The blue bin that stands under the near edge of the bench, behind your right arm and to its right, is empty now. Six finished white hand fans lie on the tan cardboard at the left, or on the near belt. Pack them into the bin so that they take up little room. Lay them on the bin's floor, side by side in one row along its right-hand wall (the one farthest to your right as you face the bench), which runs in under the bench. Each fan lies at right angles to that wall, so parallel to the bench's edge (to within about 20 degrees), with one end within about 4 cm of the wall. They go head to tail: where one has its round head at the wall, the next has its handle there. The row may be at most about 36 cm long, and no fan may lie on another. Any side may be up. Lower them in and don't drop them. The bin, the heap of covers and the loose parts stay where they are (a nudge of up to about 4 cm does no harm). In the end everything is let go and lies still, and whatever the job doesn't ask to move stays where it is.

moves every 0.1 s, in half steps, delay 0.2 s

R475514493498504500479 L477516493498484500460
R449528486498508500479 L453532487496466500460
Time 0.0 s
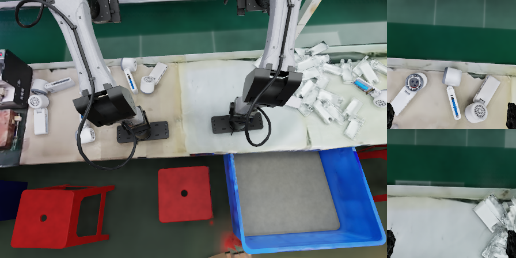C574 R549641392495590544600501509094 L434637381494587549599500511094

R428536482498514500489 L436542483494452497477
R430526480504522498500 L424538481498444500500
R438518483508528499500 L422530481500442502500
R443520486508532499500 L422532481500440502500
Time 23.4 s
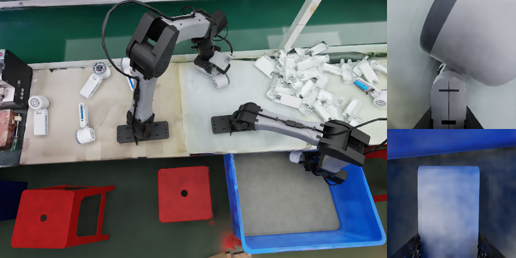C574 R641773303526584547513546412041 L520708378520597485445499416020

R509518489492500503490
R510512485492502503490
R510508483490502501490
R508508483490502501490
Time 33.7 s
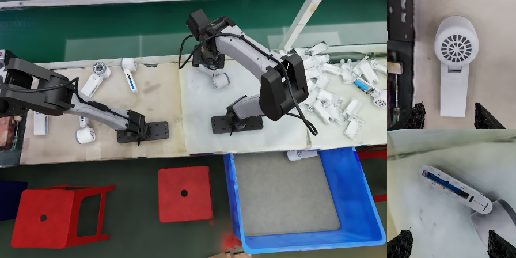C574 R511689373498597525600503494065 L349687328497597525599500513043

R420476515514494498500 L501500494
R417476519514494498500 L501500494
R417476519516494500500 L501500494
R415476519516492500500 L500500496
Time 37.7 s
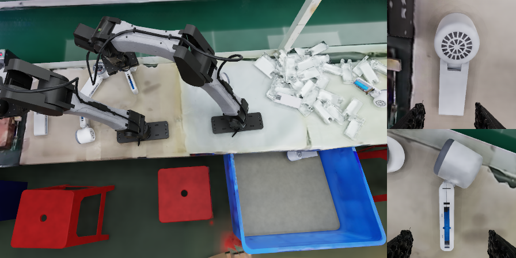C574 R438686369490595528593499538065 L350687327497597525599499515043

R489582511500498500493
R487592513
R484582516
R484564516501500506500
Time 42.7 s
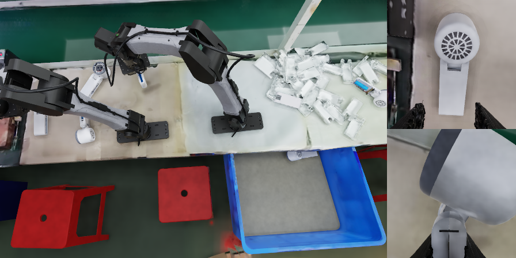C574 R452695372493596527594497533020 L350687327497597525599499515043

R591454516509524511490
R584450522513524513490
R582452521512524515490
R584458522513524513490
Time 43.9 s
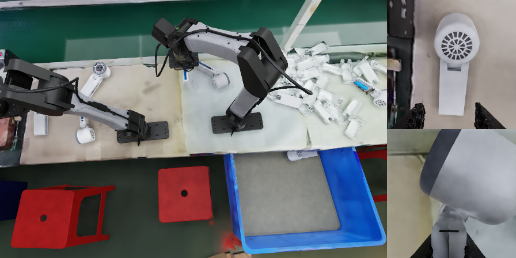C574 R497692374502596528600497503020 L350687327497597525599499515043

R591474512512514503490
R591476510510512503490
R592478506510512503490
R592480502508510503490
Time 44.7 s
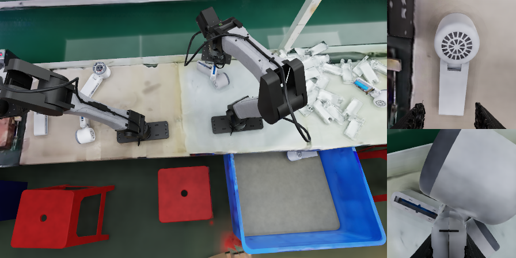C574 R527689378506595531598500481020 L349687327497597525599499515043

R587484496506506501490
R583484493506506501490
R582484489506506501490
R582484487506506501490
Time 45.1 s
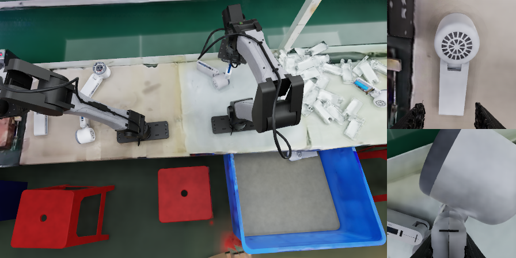C574 R542689379509595530596500471020 L349687327497597525599499515043

R580484483508506501490
R579486479508506499490
R575486478508504499490
R573484474510504499490
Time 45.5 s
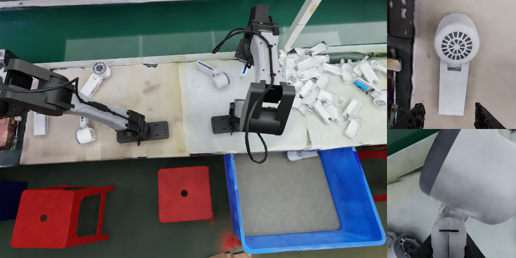C574 R558689376512595529592500461020 L349687327497597525599499515043

R572484472510504499490
R570484470510504497490
R566482465510504497490
R565484461510504497490
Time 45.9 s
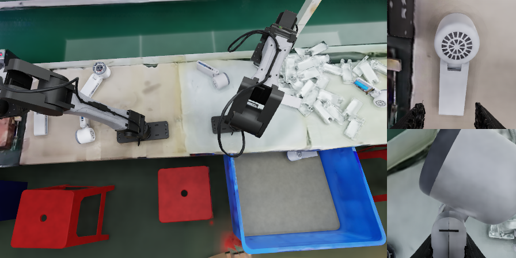C574 R571689371514595528588501452020 L349687327497597525599499515043

R563482459511504495490
R559484454511502495490
R556486452511502495490
R556486450509502495490
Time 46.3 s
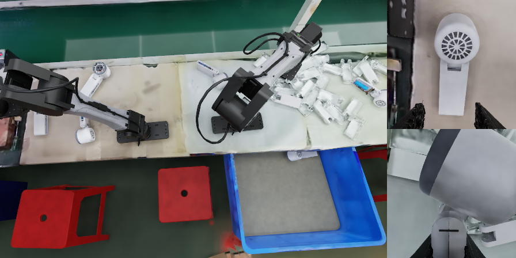C574 R583689362517595527583501444020 L349687327497597525599499515043

R552490447508502497490
R550490447508502497490
R550488445509504495490
R548484445509504491490
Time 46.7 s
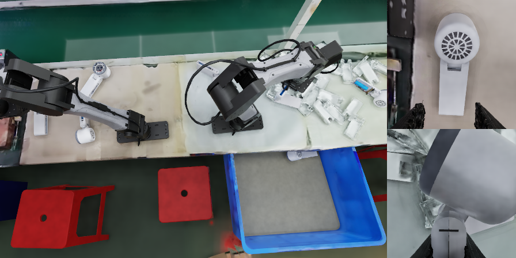C574 R592690351518595526577503437020 L349687327497597525599499515043

R548482445509504489490
R551482443510504487490
R551482441510504487490
R553482438510504485490
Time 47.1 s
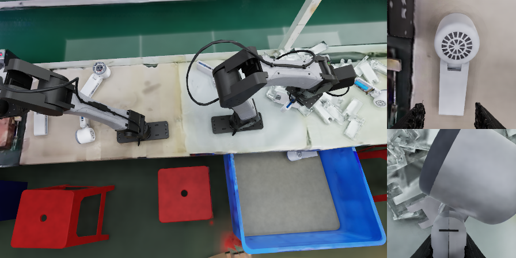C574 R598693338518595525571505430020 L349687327497597525599499515043

R557480438510504483490
R556480434508504481490
R556482432506504481490
R554484430504506480490
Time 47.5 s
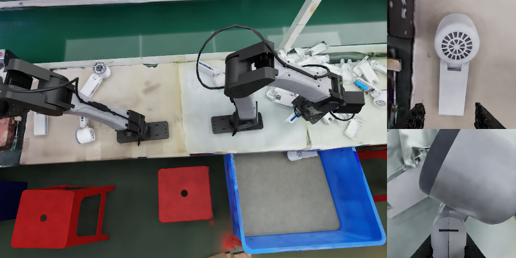C574 R602695326518595525565507424020 L349687327497597525599499515043

R552484427504506480490
R553484425504506480490
R553484423504508480490
R553486421502508480490
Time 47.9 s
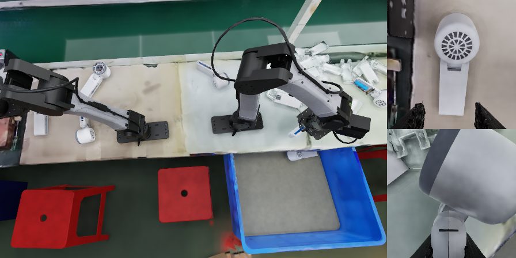C574 R606698313521595524558508419020 L349687327497597525599499515044

R551488419502508480490
R551488419500508480490
R554490417500510480490
R554492417500510482490
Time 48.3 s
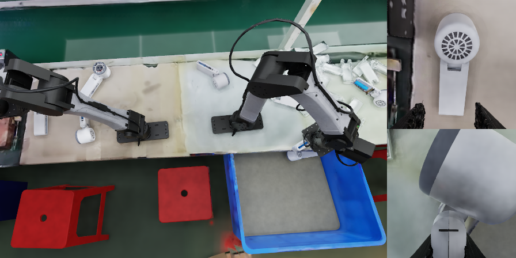C574 R610701300524594524551508415020 L349687327497597525599499515044

R556494418502512482490
R555504420502512482490
R557512424502512482490
R556516428502512482490
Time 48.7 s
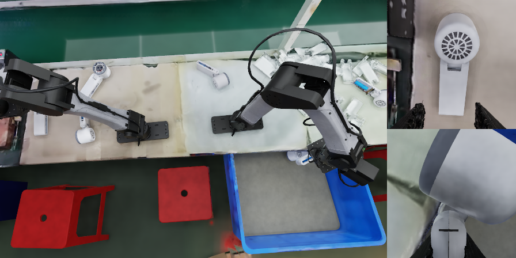C574 R615705287527594522544508411020 L349687327497597525599499515044

R561526436502512482490
R565534445502514482490
R564540451504514482490
R564546467506516483490
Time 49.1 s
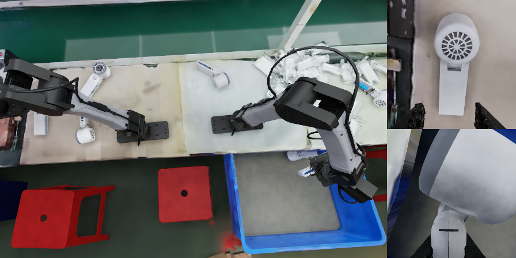C574 R619714278528593522539509409020 L349687327497597525599499515044

R565548475506516483490
R566550485506516483490
R565552493506514483490
R566554503506512483490
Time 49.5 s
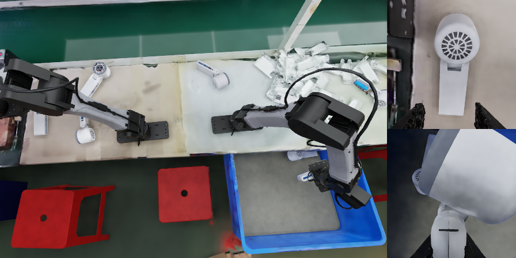C574 R623726275530593523533512407020 L349687327497597525599499515044

R567556512506510483490
R566558518508510483490
R564560519510510483490
R562560519510510485490
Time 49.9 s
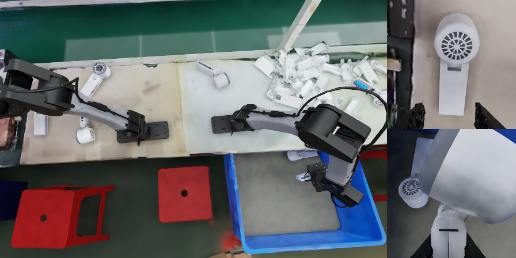C574 R628739276532592523530514406020 L349687327497597525599499515044

R560560521508508485490
R560552519508506485490
R561540513506506483490
R559526509506506483490
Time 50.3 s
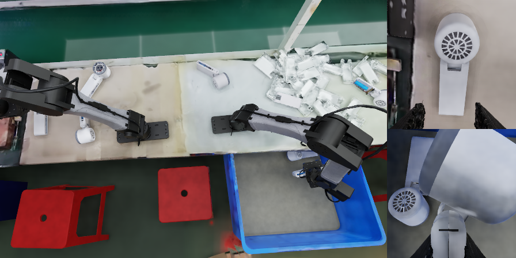C574 R631754281531591526527518405020 L349687327497597525599499515044

R554518502504504482490
R548512501504504484490
R542508499504502486490
R536504500504502486490
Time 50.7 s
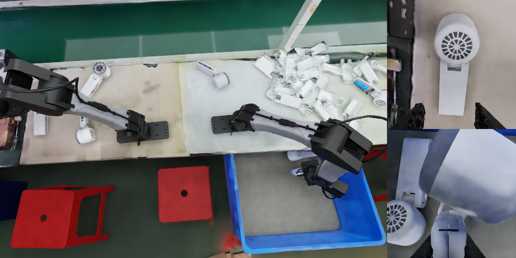C574 R634761282533591526526518405020 L349687327497597525599499515044

R536502500504502486490
R534500502504502486490
R534502502503500488490
R534502502505500489490
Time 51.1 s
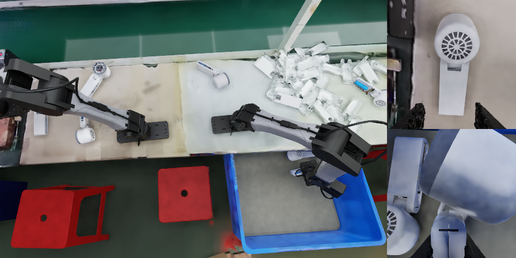C574 R634764282534590526525518405020 L349687327497597525599499515044

R536496502503500488490
R534490502503500488490
R532486504503500488490
R532484504505500489490
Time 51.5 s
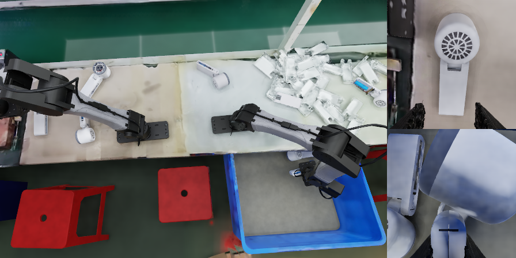C574 R634767282534590526525518405020 L349687327497597525599499515044

R530484503505500489490
R530484503505500491490
R526486503505502491490
R518490502503502494490
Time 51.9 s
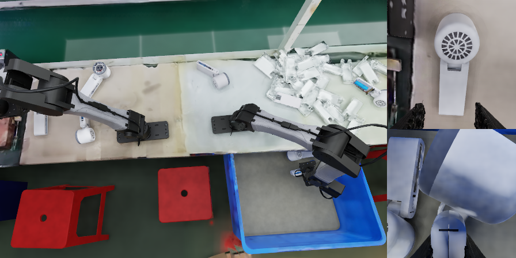C574 R636766282536590526526518405020 L349687327497597525599499515044

R510494503
R504496500
hold
R500498496
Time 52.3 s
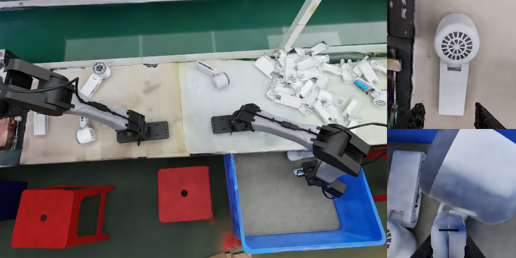C574 R638765283538588528526519405020 L349687327497597525599499515044

R500498496
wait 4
R501518506497496508490
R501534512494494515490
R498546518494494519490
R481552522495496526490
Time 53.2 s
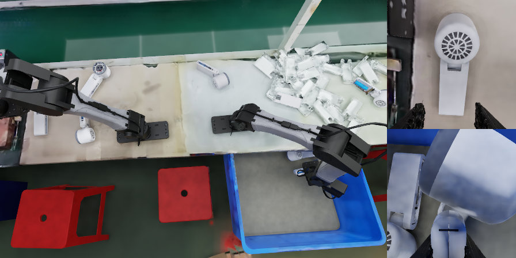C574 R641765283539588527527517405020 L349687327497597525599499515044

R467552522497498528490
R466546516497500526490
R468540513495500524490
R470536513496500522490
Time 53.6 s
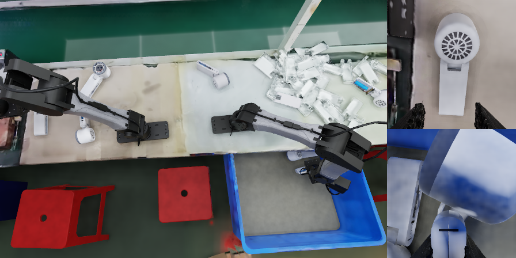C574 R642770286534590527529517406020 L349687327497597525599499515044

R471530511496502520490
R470528513496502518490
R468526515498502518490
R468526517498502516490
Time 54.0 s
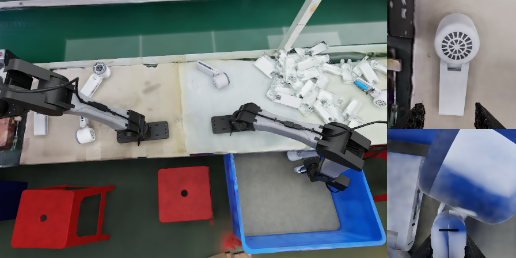C574 R642772287531591526530517406020 L349687327497597525599499515044

R468526515498502516490
R467524510498502516490
R467524508498502516490
R467522508498502514490
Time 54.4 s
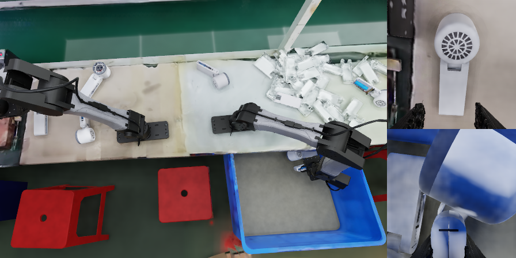C574 R642773289530592526529517406020 L349687327497597525599499515044

R467522506496502514490
R467522506496502514490
R469522507498502514490
R473516507499500510490
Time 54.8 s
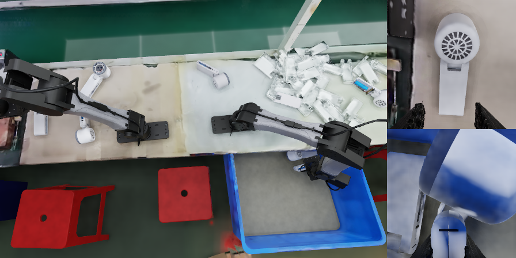C574 R642773289529592525529517406020 L349687327497597525599499515044

R479510506501500508490
R488502503
R496500502
hold
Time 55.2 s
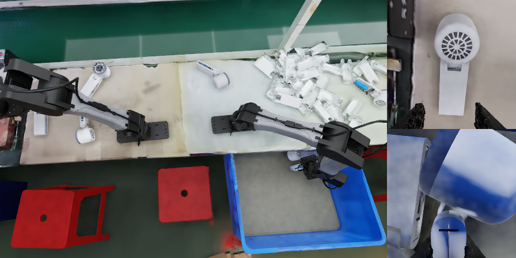C574 R638775289525594525527518405020 L349687327497597525599499515044

hold
hold
R504498498
R504498498
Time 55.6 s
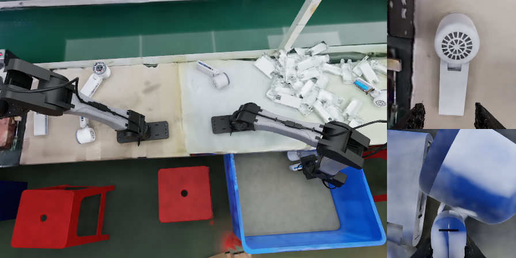C574 R638776290524594525527518406020 L349687327497597525599499515044

R504498498
R504498498
R504498498
R504498498
R504498498
R504498498
R504498498
R504498498
R504498498
R504498498
R504498498500500498516
R504498498500500498516
R504498498500500498514
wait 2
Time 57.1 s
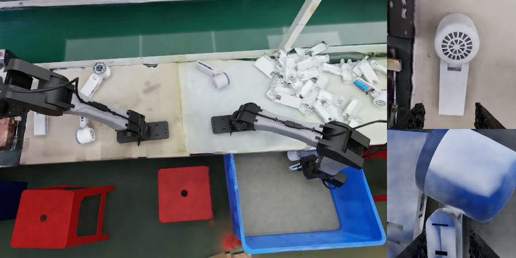C574 R638775290524594525527518406035 L349687327497597525599499515044

hold
R503494494
R504488486
R502472482
R496456479
R493424469
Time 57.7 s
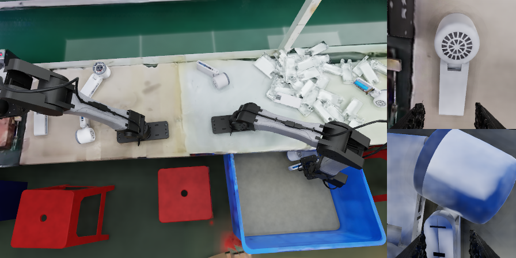C574 R638775289524594525528518406035 L349687327497597525599499515044

R496392461
R493354451494498495500
R482338450494498495500
R461338457494494499500
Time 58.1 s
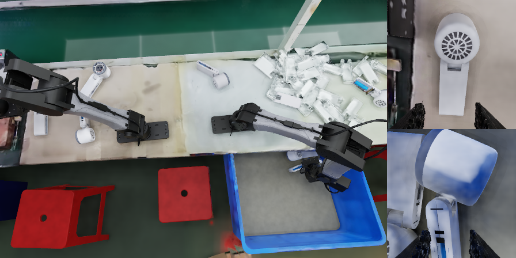C574 R638765283525594524527517405035 L349687327497597525599499515044

R445346466494492503500
R432352476493490505500
R427352484493488507500
R422352491491484507500
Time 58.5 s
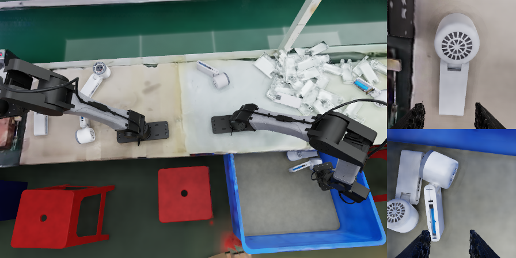C574 R636740275530593520528512405035 L349687327497597525599499515044

R422352497489482507500
R414362529489472509500
R409372558491462509500
R412404581495458511500
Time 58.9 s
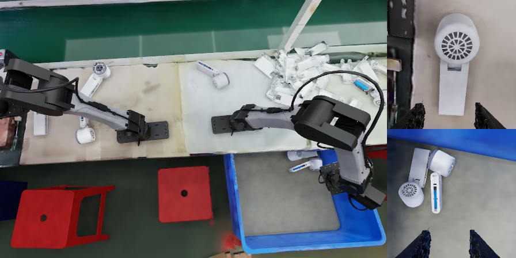C574 R630716272532593517536505407035 L349687327497597525599499515044

R422432588497458512500
R431454593497460512500
R437468598497460512500
R441468596495460509500
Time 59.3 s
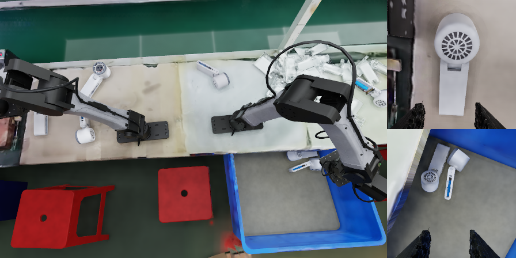C574 R622702282528594521552503415035 L349687327497597525599499515044

R445468592495460508500
R448474591495462508500
R448478591495462508500
R445482592495464508500
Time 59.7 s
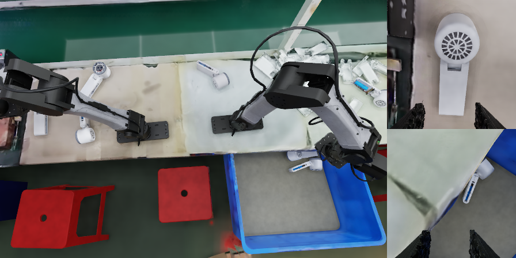C574 R618697297523594525568503427035 L349687327497597525599499515044

R446482590495464506500
R446482589495464506500
R448482585495464506500
R446484585495464506500
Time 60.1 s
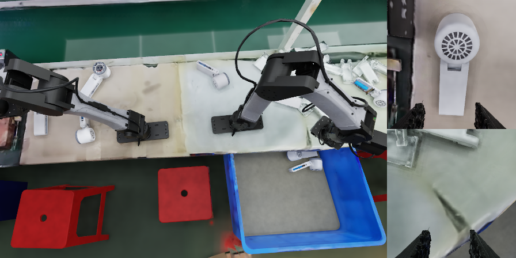C574 R614694312518594529581502442035 L349687327497597525599499515044

R444484584495464508500
R442484582493466505500
R439486580493466505500
R435488575493468505500
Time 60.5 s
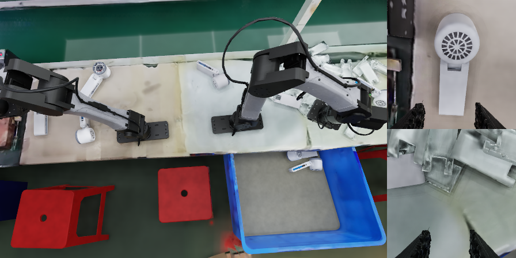C574 R611691326513594532592501460035 L349687327497597525599499515044

R436490571493468507500
R434492567493470507500
R430494565493470507500
R429494560493472505500
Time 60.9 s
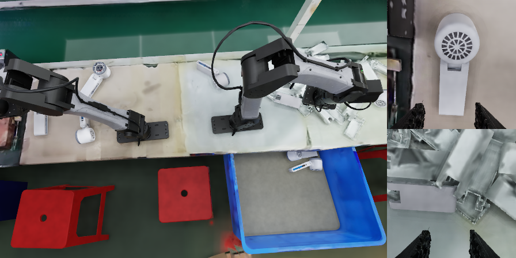C574 R605688341506594534598501481035 L349687327497597525599499515044

R425494558491472505500
R424496554491474505500
R424498550492474503500
R420502545492474503500
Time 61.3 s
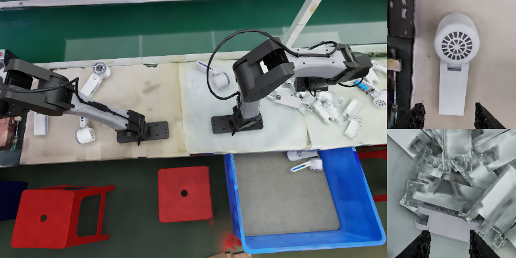C574 R596687354499594534600500502035 L349687327497597525599499515044

R419504541492474503500
R419504539492476501500
R418504533492476501500
R416504529492476499500
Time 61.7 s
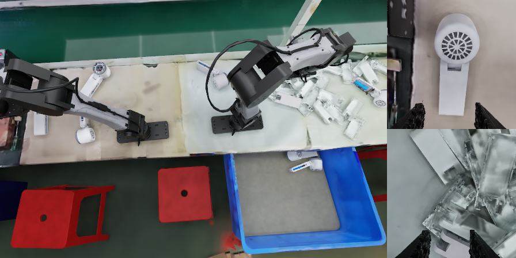C574 R585686365492594533598501521035 L349687327497597525599499515044

R419504525492476497500
R417504519492474497500
R418504513492474497500
R423504507494476495500
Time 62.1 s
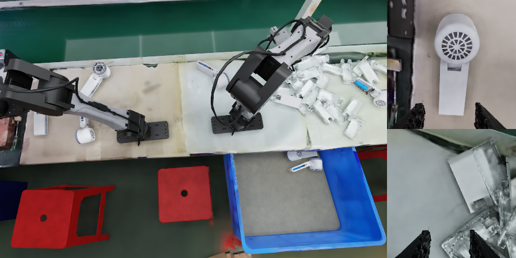C574 R572686373485594530592502540035 L349687327497597525599499515044

R422506499494476495500
R420506495495474493500
R424504494497474494500
R423504489497474494500
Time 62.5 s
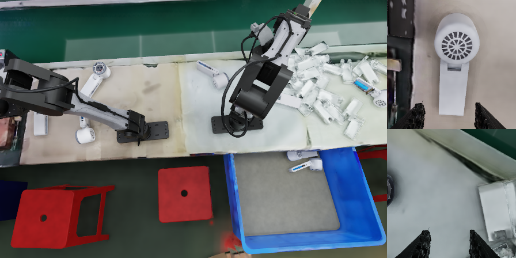C574 R558686377479594526582502557035 L349687327497597525599499515044

R423504483497476494500
R424504481499476494500
R430504478499478494500
R442504479499484494500
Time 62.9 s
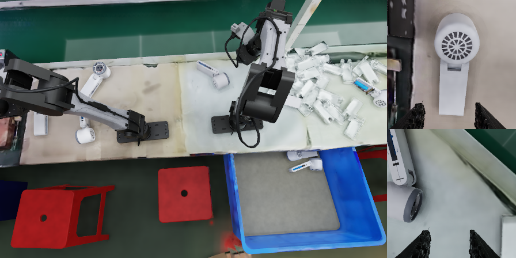C574 R543685378475594521569502572035 L349687327497597525599499515044

R456504481499488492500
R468506482501492492500
R478506483501496492500
R483504486501498492500
